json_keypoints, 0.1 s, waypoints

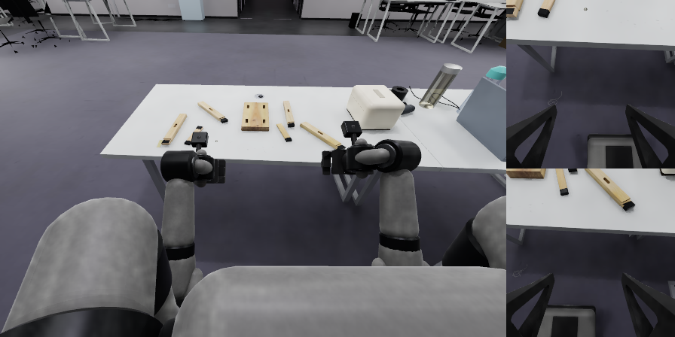R 508 -202 147, 66 1 -75, 2 -100 0, 89. L 504 207 110, 64 1 -77, 1 -100 0, 89. Base. Camera 63 61 591, 69 0 -72, 0 -100 0
{"right": {"points": [428.6, -203.1, 236.9, 506.8, -147.0, 146.8, 508.7, -256.2, 146.6]}, "left": {"points": [427.6, 206.4, 202.2, 504.4, 152.7, 109.5, 503.6, 261.8, 109.9]}, "base": [0.0, 0.0, 0.000]}

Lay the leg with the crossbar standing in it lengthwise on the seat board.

{"right": {"points": [428.8, -203.1, 253.1, 506.8, -147.0, 162.8, 508.7, -256.1, 162.6]}, "left": {"points": [424.0, 205.8, 221.9, 502.7, 152.7, 130.4, 502.8, 261.9, 132.3]}}
